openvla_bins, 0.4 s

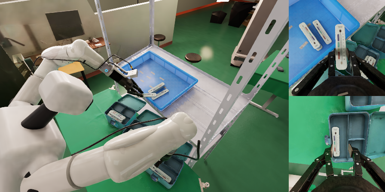R 83 363 788, -8 61 79, 62 -59 52, 43. L -19 -13 937, 69 51 51, -5 74 -67, 30. Camera 1047, 0 -69 -72

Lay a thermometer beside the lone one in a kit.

99 81 127 135 129 147 112 102 203 114 124 162 182 48
